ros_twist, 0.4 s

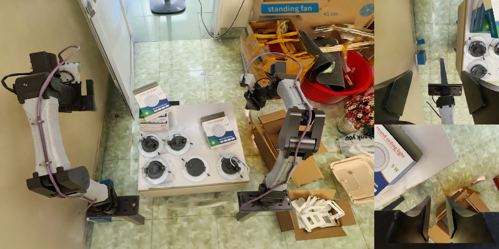R 401 -284 106, 29 58 -76, 89 -45 0, 27. L 280 359 305, 49 0 -87, 0 -100 0, 87. Camera -165 -12 962, 49 1 -87, -3 -100 -2

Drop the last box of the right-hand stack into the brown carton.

right_twist: {linear: {x: 0.017, y: 0.191, z: -0.033}, angular: {x: 0.05, y: 0.07, z: 0.98}}
right_gripper: {position: 0.027}
left_twist: {linear: {x: 0.000, y: 0.000, z: 0.000}, angular: {x: 0.00, y: 0.00, z: 0.00}}
left_gripper: {position: 0.087}
